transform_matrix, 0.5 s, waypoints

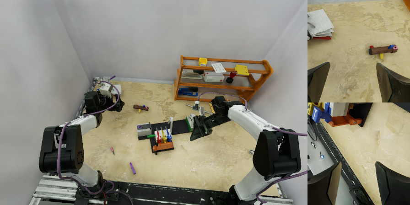R 265 -136 118, -11 73 -68, 48 -56 -68, 60. L 442 305 133, 89 -31 -34, -28 -95 14, 83. Camera -83 53 819, 62 4 -79, 8 -100 2
right matrix: 0.870 0.481 -0.114 0.265 0.403 -0.558 0.725 -0.136 0.285 -0.677 -0.679 0.118; gripper: 0.060
left matrix: 0.365 -0.281 0.887 0.442 0.025 -0.950 -0.312 0.305 0.931 0.136 -0.339 0.133; gripper: 0.083

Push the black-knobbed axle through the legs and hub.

right matrix: 0.978 0.194 -0.075 0.285 0.195 -0.733 0.651 -0.160 0.072 -0.652 -0.755 0.110; gripper: 0.061
left matrix: 0.273 0.063 0.960 0.500 0.102 -0.994 0.036 0.365 0.957 0.088 -0.278 0.154; gripper: 0.084
